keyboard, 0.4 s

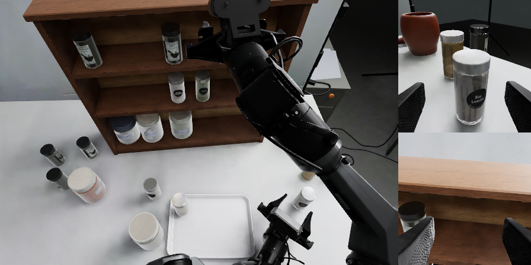R 43 245 418, -18 14 97, 98 -2 18, 63. L 270 700 228, 68 9 73, 73 0 -68, 74. Camera 778, -2 81 58, 100 2 0

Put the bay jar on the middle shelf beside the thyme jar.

L> d5 f6 s1 i1 q1
